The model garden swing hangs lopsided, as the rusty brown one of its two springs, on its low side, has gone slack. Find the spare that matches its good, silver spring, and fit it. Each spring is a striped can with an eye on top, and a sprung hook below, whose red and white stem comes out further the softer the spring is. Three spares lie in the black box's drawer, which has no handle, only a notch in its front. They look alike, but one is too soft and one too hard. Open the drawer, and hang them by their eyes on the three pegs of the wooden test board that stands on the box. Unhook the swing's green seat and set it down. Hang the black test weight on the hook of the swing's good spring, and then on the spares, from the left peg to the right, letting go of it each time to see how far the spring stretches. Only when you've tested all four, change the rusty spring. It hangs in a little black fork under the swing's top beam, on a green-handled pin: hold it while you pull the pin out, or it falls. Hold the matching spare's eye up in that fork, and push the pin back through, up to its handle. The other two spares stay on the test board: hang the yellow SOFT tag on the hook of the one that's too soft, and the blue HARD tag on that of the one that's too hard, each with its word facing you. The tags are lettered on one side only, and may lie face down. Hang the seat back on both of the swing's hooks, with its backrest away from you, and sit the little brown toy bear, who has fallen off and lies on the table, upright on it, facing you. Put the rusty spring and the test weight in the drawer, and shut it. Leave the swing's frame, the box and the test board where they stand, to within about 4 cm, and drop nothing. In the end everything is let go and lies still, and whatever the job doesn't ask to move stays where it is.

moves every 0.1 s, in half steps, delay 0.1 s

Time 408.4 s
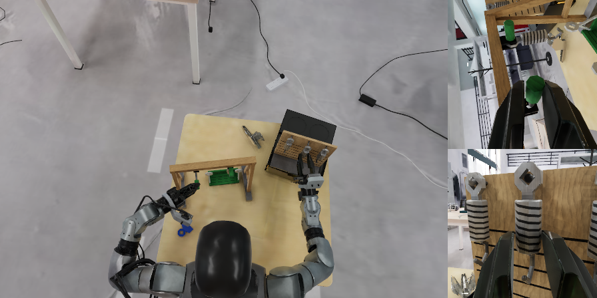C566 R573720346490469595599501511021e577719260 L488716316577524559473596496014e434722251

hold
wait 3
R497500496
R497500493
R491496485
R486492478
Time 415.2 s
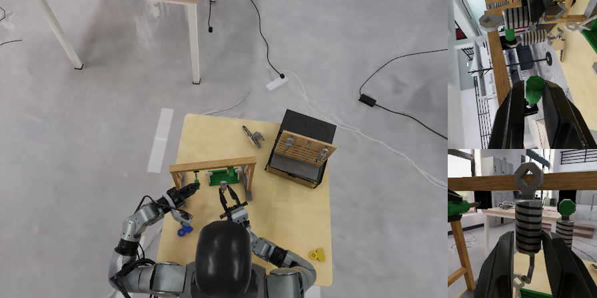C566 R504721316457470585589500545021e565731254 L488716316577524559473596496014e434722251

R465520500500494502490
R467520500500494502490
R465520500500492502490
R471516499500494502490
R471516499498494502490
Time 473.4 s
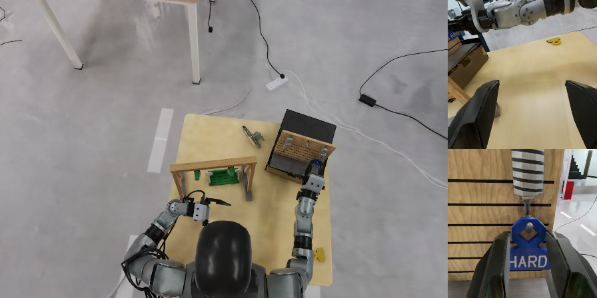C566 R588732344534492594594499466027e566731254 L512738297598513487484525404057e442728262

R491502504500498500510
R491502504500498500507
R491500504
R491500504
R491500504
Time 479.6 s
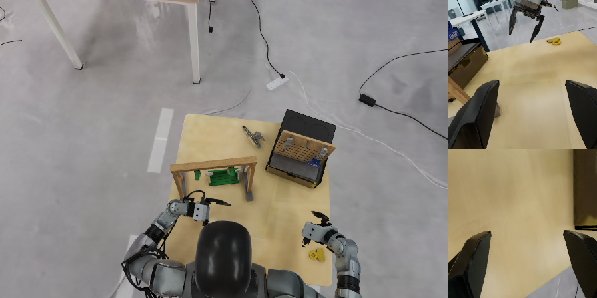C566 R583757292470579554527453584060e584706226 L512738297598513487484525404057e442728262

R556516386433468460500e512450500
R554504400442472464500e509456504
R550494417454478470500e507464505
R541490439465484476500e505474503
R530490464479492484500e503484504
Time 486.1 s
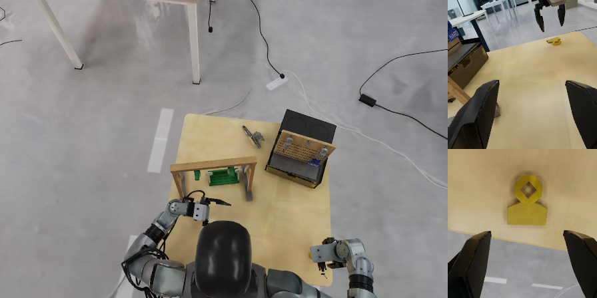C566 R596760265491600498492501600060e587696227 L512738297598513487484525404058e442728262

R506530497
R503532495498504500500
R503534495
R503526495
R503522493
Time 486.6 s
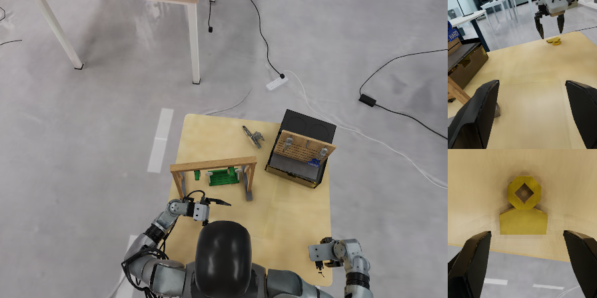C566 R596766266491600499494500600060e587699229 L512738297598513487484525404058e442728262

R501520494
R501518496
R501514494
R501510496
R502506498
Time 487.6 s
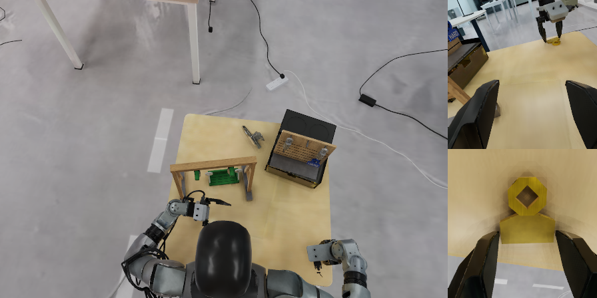C566 R596769266491600499494500600045e587701230 L512738297598513487484525404058e442728262

R499504496500502502460
R499504496500502502460
R499504496500504500460
R499500496
R499496496
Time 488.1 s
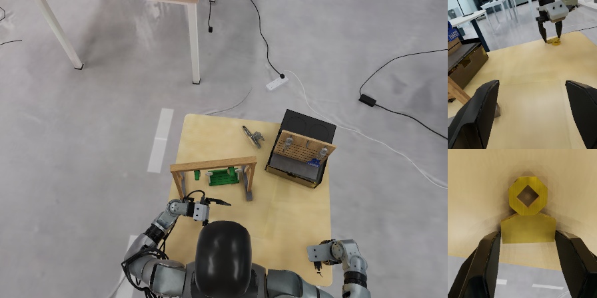C566 R596769266491600499494500600043e587701229 L512738297598513487484525404058e442728262

R499486496
R500474498
R501474504
R500470508
R501468506
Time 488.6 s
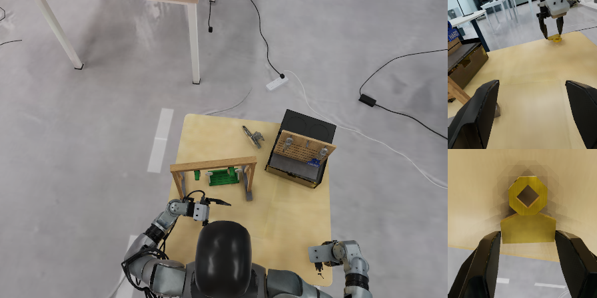C566 R596766265492600499495501600043e587699228 L512738297598513487484525404058e442728262

R501468504
R499472506
R499476506
R501484506
R501492506
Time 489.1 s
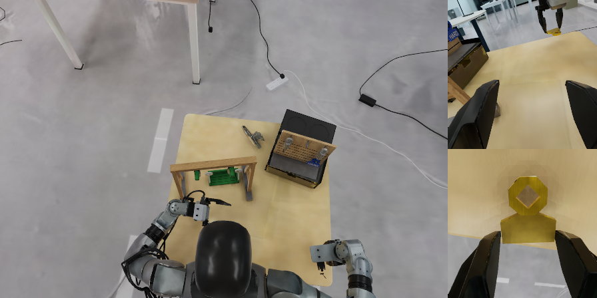C566 R596761265492600499495501600043e587696227 L512738297598513487484525404058e442728262

R501496504
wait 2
L499498492504502501500
L497496486509502502500
L496492476520504506500
L496490470528506507500
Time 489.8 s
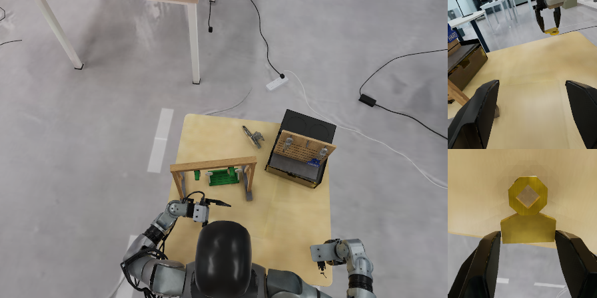C566 R596760266491600499495500600043e587696227 L512738296598514487484527405058e441727262

L498490478523506506500
L499488486528508507500
L498488490534508510500
L498486498541512513467
L499484506543512512467
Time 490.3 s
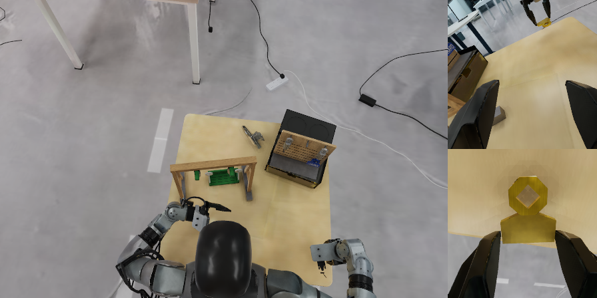C566 R596760266491600499495500600043e587696227 L512736292596524486476545414051e439725261

R489498506503500504490 L500486512541512511480
R478496512505500507490 L498488513539512511500
R480496512505500507490 L498492509528508509500
R476496513506500509490 L497496507520504506500
R472496513506502511490 L497498505515504505500
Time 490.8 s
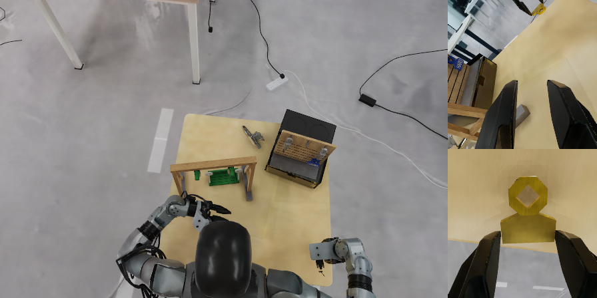C566 R594759267488599501496498600043e587696227 L512733294593534486466564431025e439723265

R467496518508502513490 L499494506515504505500
R467496518508502513490 L499496506515504505500
R467494518508502513490 L497496507515504505500
R468494516508502511490 L497496505515504505500
R468494516508500511490 L497496507513504506500
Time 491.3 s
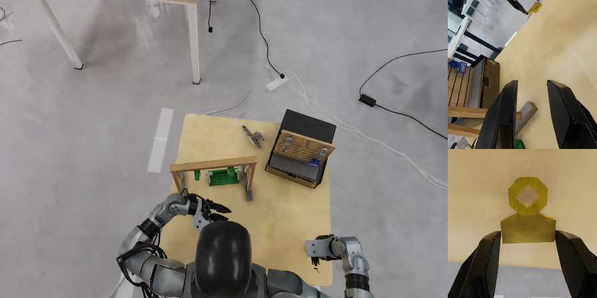C566 R588759271481598507498493600043e587697227 L512732295591538487462570439025e439722267

R467494518506500511490 L499496506513504506500
R467494518506500511490 L499496504513504504500
R465494517507502513490 L499498504513504504500
R464494515507502513490 L499496504513504504500
R465494517507502513490 L497496507513502504500
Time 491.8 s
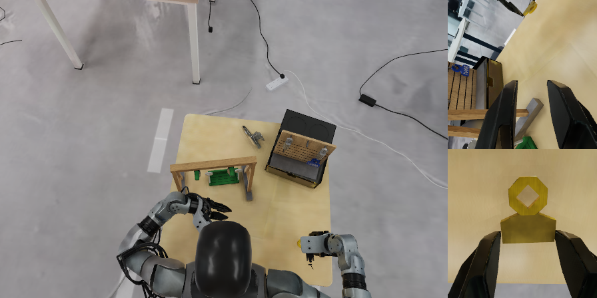C566 R582757275474596512499488599043e586698227 L512731296590542488458574447025e439722268

R465494517507500513490 L497496507511502504500
R468496514504500511490 L499496506511502504500
R468494514504500511490 L499496504511504504500
R466494515504500511490 L499496504511504504500
R464492515504500511490 L497496507513504504500
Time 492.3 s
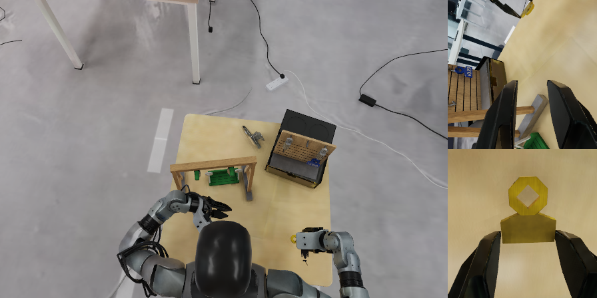C566 R576756278467593515501484599043e586700228 L512730297589545489455576453025e439721269

R464492515505500513490 L497498507513502504500
R464492515505502513490 L497498507511502504500
R464492515505502513490 L498496509511502504500
R462492515505500513490 L498494509513502504500
R464492515504500511490 L498496509511502504500
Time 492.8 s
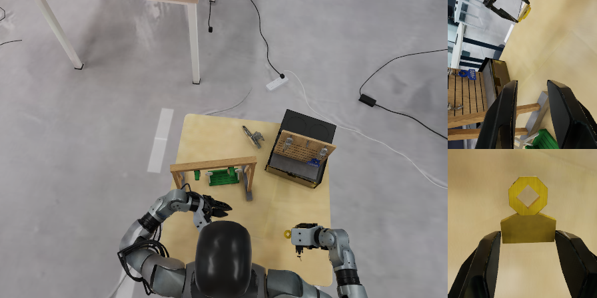C566 R569754282460590519504481598043e587701229 L512729297587548490453579461025e440720271

R466492515504500511490 L497498507511502504500
R466492515502500512490 L497498507511502504500
R464490515502500512490 L498498509511502504500
R462490513502500512490 L498496509513502504500
R464490513502498512490 L498496509513502506500
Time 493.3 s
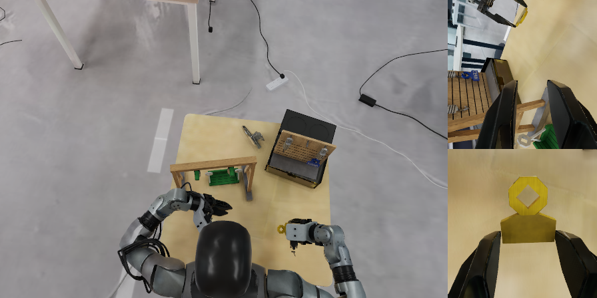C566 R563752286454586521506479598043e587703231 L512729298586550492450580468025e440720272

R464490513502498512490 L498496509511502506500
R464490513502500512490 L499494506511504504500
R464492513502500512490 L499496506511504504500
R464490513502500512490 L497498507511502504500
R464490513502498512490 L498498509511502504500
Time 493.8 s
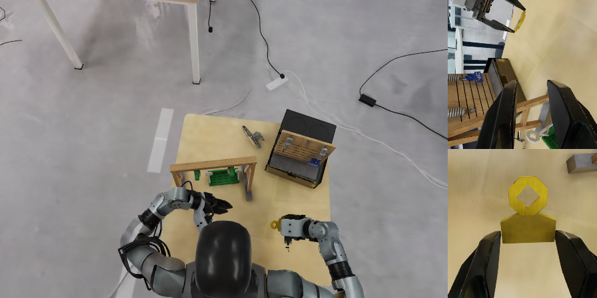C566 R556750289448582523508478597043e587704234 L512728299584553493447581476025e440719273

R463490511502498512490 L498496509511502504500
R464490513502498512490 L500494508513502504500
R464488513502500510490 L498496509511502504500
R464488513502500510490 L498496509513502504500
R463488511502498510490 L499496506513504504500
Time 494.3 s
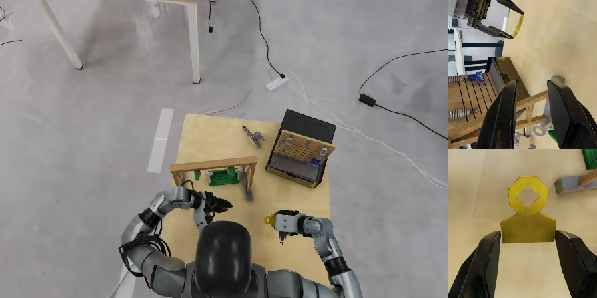C566 R550747292442578524509477597043e587706237 L512727300583556496444581483025e441718275

R465490511502498510490 L500496508511502504500
R463490511502498510490 L500494508511502504500
R463488511500498510490 L500496508511502504500
R463488511500498510490 L499496506511504504500
R463488511502500510490 L499496506511504504500
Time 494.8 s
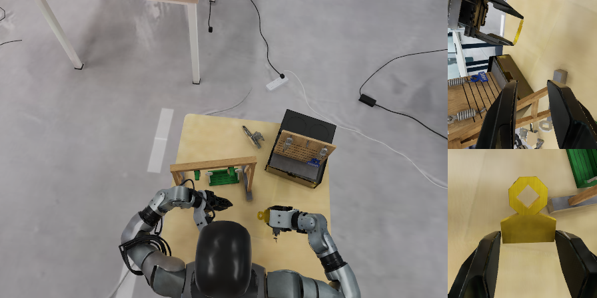C566 R544745296437574524511477597043e587708241 L512726301581559498441581491025e441717276

R463488511501500508490 L499496506511504504500
R463486511501498508490 L500496508511502504500
R463486511501498508490 L500496508511502504500
R465488511501498508490 L500496508511502504500
R467490508501498508490 L499496506511504504500
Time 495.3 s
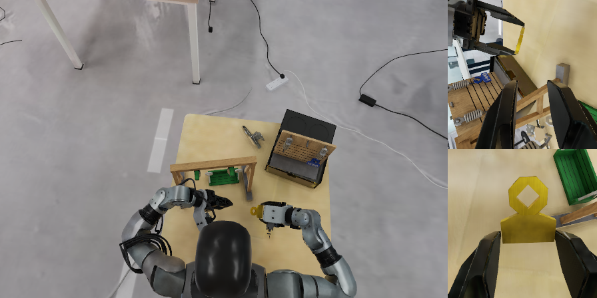C566 R537742299434570525513477596043e586710245 L512726301579561500439579499025e442716277

R467490508501498508490 L499496506511504504500
R469488508501498506490 L500496508511502504500
R471488508501498506490 L500498508509502504500
R475490507 L499498506509502502500
R474492505501498506490 L499498506509502502500
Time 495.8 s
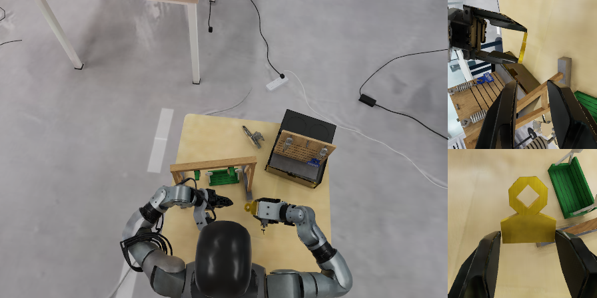C566 R532740301431568526514478596043e585712249 L512725302578563503437577507025e442715278

R476490504503496504490 L497498507507500503500
R476490504503496504490 L499496506507500503500
R479490506 L499496506507500503500
R480492504503498504490 L499496506507502503500
R482492503 L499496506506502501500
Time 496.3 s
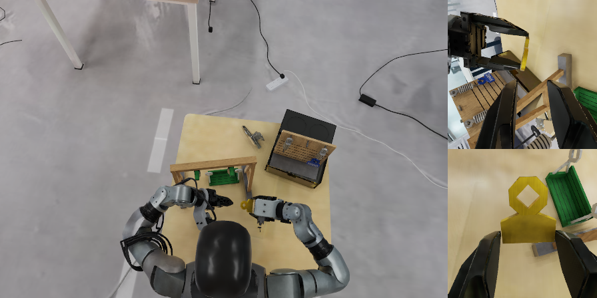C566 R529739303430566526514478596043e584713252 L512725302577564504436576511025e442715279

R484492501 L499498504
R484492503503496504490 L499498506504500501500
R484492503 L499496506507500503500
R482492503 L499496506509502502500
R484492503 L499498504509502502500
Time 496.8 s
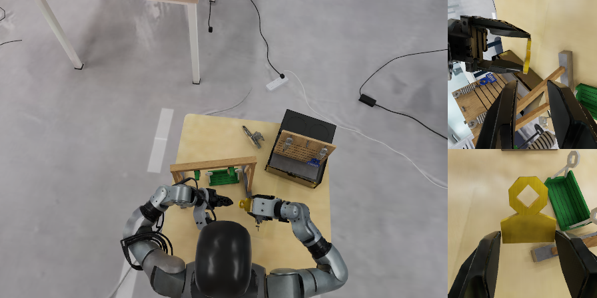C566 R527738303429565526515478596043e583713254 L512724303576565505435575515025e443714279

R484494503503498504490 L499496504509502502500
R484492503 L501494506509502502500
R484492503 L501494506509502502500
R484492503 L499496506509502502500
R484492503 L499496504507502503500
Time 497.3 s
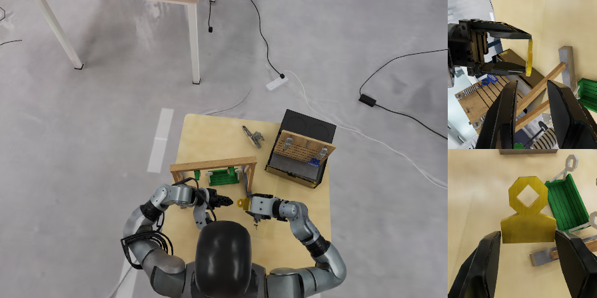C566 R526738304428565526515479596043e583714255 L512724303575566507434573520025e443714280

R484492501 L499496504507500503500
R486492501 L499496506509502504500
R488492500 L499494506511502504500
R490494500 L499496506509502504500
R490494500
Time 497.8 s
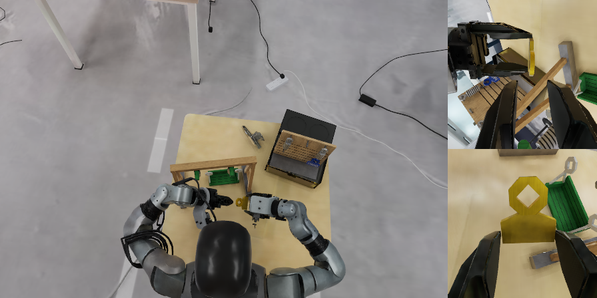C566 R525737304428565526515479597043e582714256 L512723303573567509433570525025e443713281

R490494500
R490494500
R490494500
R490494500
R494494501
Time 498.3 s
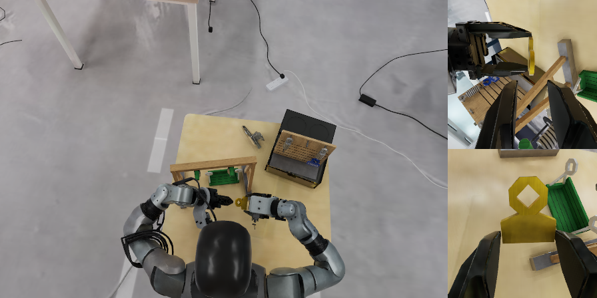C566 R524737304428564525515479597043e582714256 L512723304573568510432569526025e443713281

R494494501
R494494501
R496496501
R496496501
R496496501
R496496501
R496496501
R496496501
R496496501
R496496501
R496496501
R496498499
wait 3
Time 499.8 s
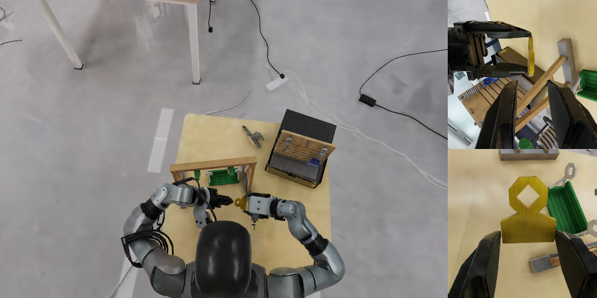C566 R524736304427564525514478596043e582714256 L512723304573568510432569526025e443713281

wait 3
L504504499
L508508499502498500500
L510510500
L510510498
L510510500500498498500
L510510498
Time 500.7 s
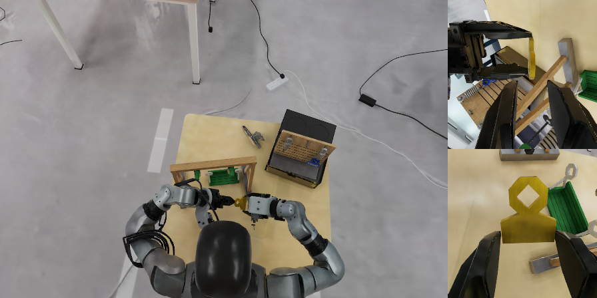C566 R523736304427564525514478596043e582714256 L513725304573568512432568526025e444714281

L508508499
L506506499
L506508499500498500500
L508508499
L508508499
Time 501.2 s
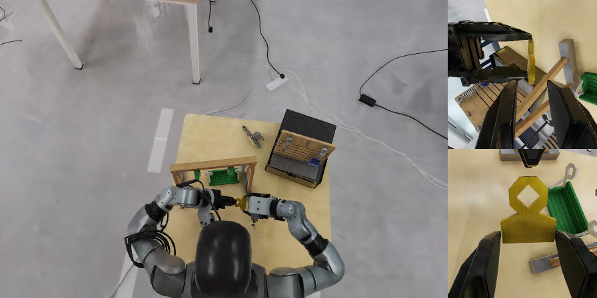C566 R523736304427564525514478596043e582714256 L515726304573567512432569526025e445715281

L508506499
L508508499
L508508499
L508510500
L506508501
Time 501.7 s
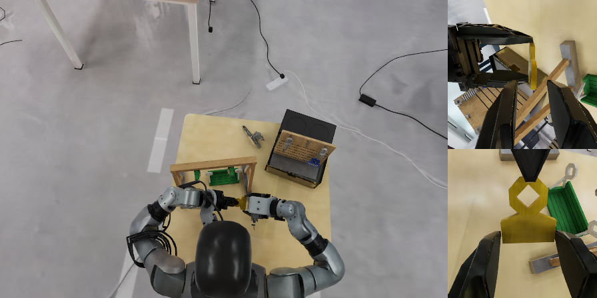C566 R523736304427564525514478596043e582714256 L517728304573567513432569526025e446717281

L504506501
L504506501
L504504499500500500476
L502504500500500500476
L500502500500500500490
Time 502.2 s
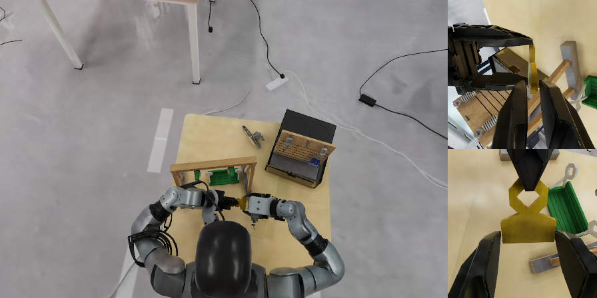C566 R523736304427564525514478596043e582714256 L518729304573567513432568526008e447717282

hold
hold
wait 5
R500500500500500502516
R500500500500500502516
R500498502500500502513
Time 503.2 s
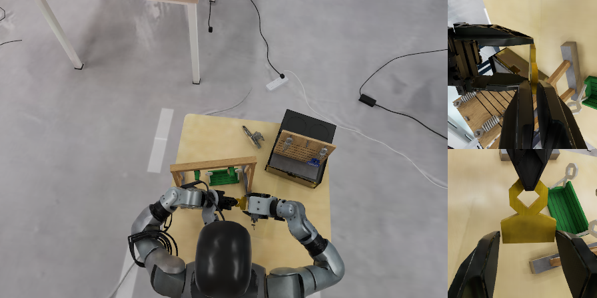C566 R523737304427564525514478596051e582714256 L518729304573567513432568526004e447717282

hold
hold
hold
hold
R509492496
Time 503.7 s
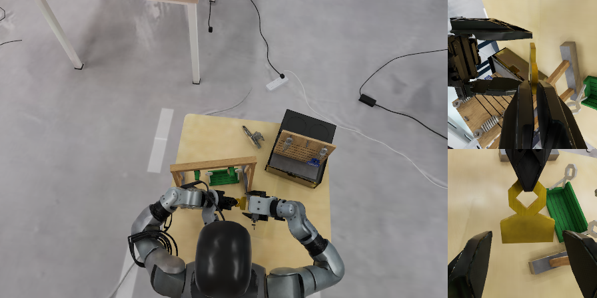C566 R523736304427563525514478596058e582714256 L518729304573568513432568526004e447717282

R519484492
R524480489
R522476488
R522476490
R522476490
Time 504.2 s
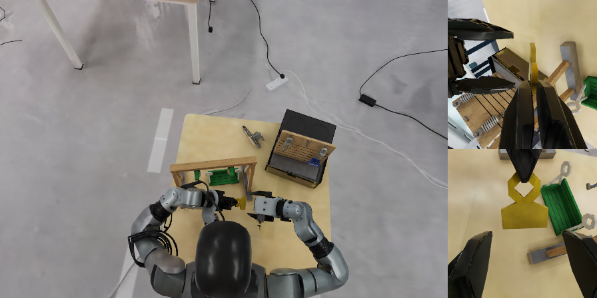C566 R528733303427563526515477596058e584712254 L518729304573568513432568526004e447717282

R521480490
R511488494
R503494495
R501498496
hold
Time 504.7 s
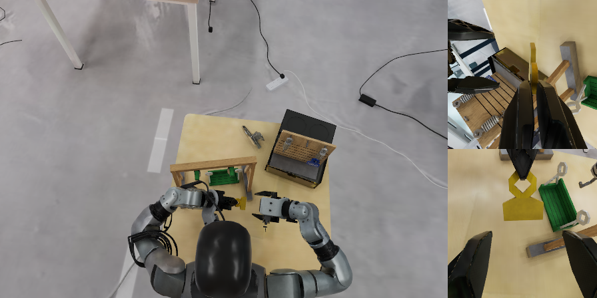C566 R531730302427563526515477596058e585711251 L518729304573568513432568526004e447717282

hold
R499502496
R501502496
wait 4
R500502498504500499500
R498500498510502500500
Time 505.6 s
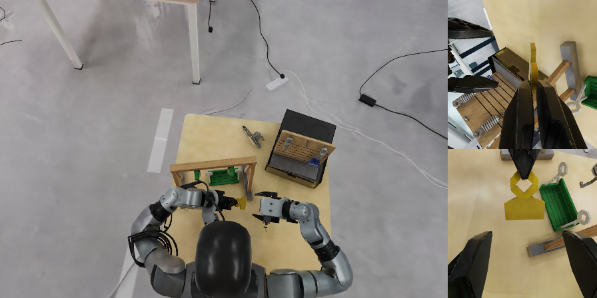C566 R531730301427563526514477596058e585711250 L518729304573568513432568526004e447717282

R498498500523502502500
R498496502533502502500
R498494502541504502500
R496490503547504501500
R494488503551506501500
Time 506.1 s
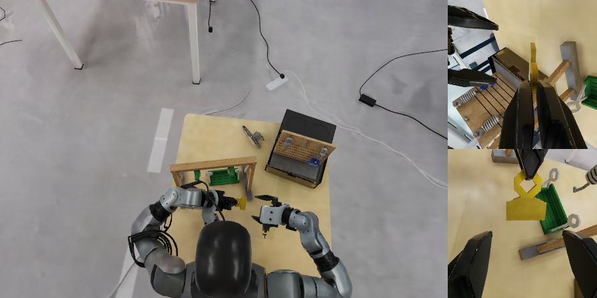C566 R531731301426556538517461591058e584714243 L518729304573568513432568526004e447717282

R494488501553506498500
R494490499551508499486
R493490497550508497486
R491492496548508497492
R491494494546508495500
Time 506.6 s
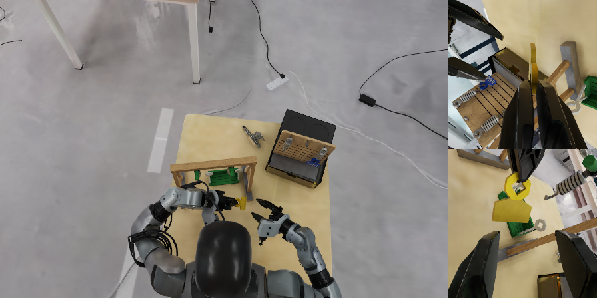C566 R531730301431538561524432569045e579718230 L518729304573568513432568526004e447717282

R490494492546510495500
R490498492544510496500
R488498490544510496500
R488498490544508496500
R488498488544508496500
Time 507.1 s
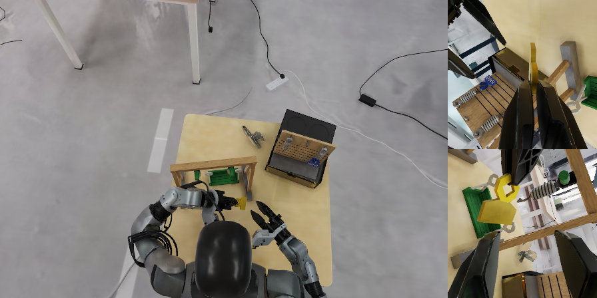C566 R530729302438515577526411538044e572721221 L518729304573568513432568526004e447717282

R488500488542508494500
R485500487542510494500
R485500487542510494500
R485502485542510494500
R485502485541510492500
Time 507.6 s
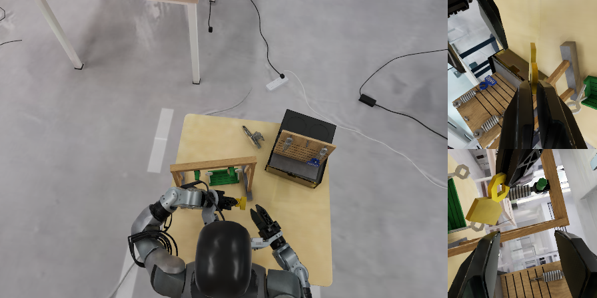C566 R530728301447490584523403504044e563725217 L518729304573568513432568526004e447717282

R485500485541510492500
R485500485539510493500
R485500487539510493500
R485498487541512492500
R486498488539510493500
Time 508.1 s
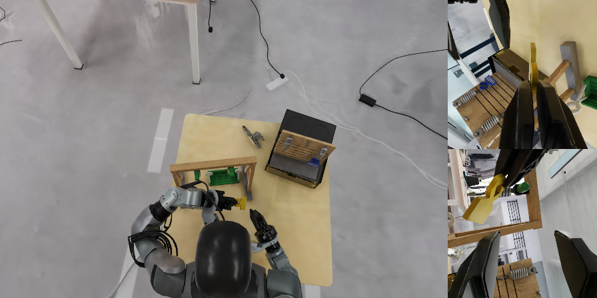C566 R529728300453467582515406471044e556728217 L518729304573568513432568526004e447717282

R485498487535510493500
R486498488526506495500
R486498490518504497500
R486496492510500500500
R487496494e506498501
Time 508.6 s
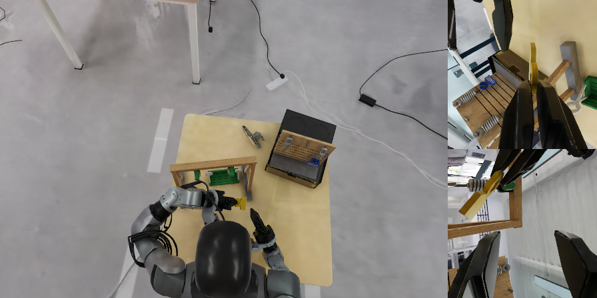C566 R530728299457453577507413451044e552731219 L518729304573568513432568526005e447717282

R487496494e508498499
R487496494
R491496496499498506500
R491496496499498506500
R491496496
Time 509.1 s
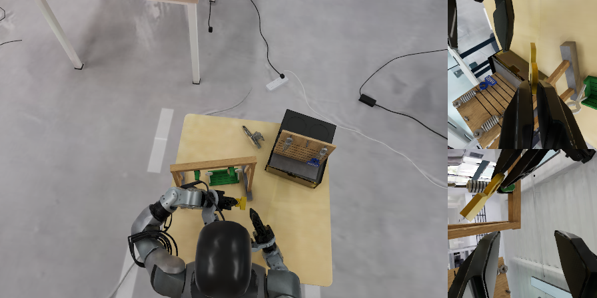C566 R529728299456453576505414450044e553731220 L518729304573568513432568526005e447717282

R489494496
R489494496
R489494496
R489494494501498506500
R489494494
R489494496
R489494496
R491494494
R491494494 L502488500498498498497
R489494496 L502476500
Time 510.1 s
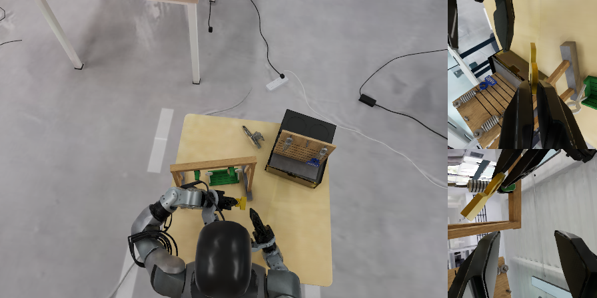C566 R529728299456453576506414450044e553731220 L518729304573567513432569526005e447717282

R489494496 L502474500
R489494496 L500472498497498496497
R489494494 L500470498495498497497
R489494494 L502464500495498497497
R489494496 L502464500
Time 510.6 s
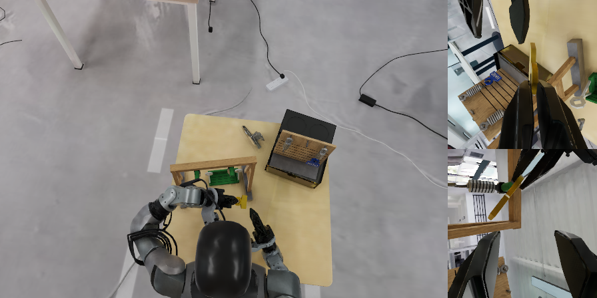C566 R529728299456453576506414450044e553731220 L518723304574566512433570524005e447715283

R489494496 L500466500495498497497
R489494496 L500466500495498497497
R491494494 L500474500
R491494494 L500474500495496497497
R489494496 L500472502495496497497
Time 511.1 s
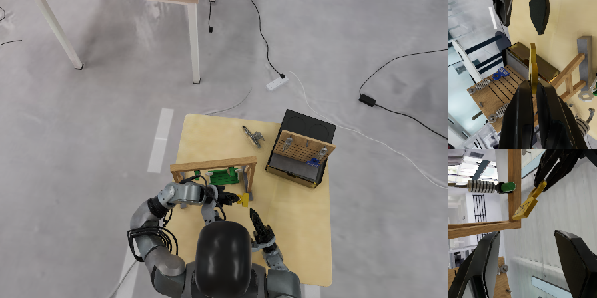C566 R529728299456453576506414450044e553731220 L518716304575565511434572521005e448711285

R489494496 L502466502495496497497
R489494496 L500466502495498497497
R489494494 L500468502495496497497e493472505
R489494494 L498466502495496497497e493470505
R489494496 L500470502493496497497
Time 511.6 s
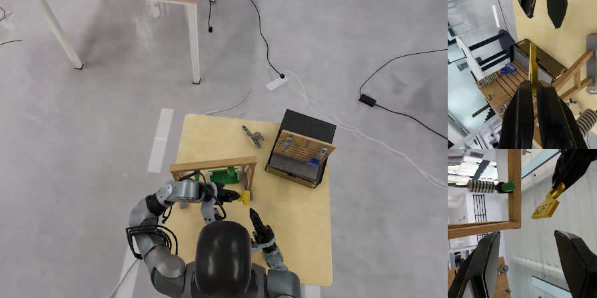C566 R529728299456453576506414450044e553731220 L518708304576564511435574519005e447707287

R489494496 L504478499493498497497
R489494496 L502478502489494494497
R491494494 L503474504484492491497
R491494494 L503468504483492487497
R489494496 L503484504476488482497e488498492
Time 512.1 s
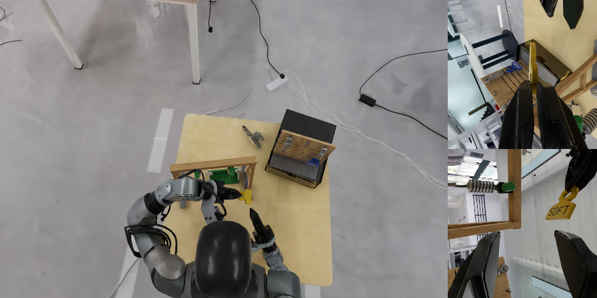C566 R529728299456453576506414450044e553731220 L519702303579561508439578512005e447705287

R489494496 L505502503469484477497e483514483
R489494496 L508520500465482476497
R489494494 L511526496465484474497
R489494494 L510524500467484474497
R489494496 L508522500469484473497
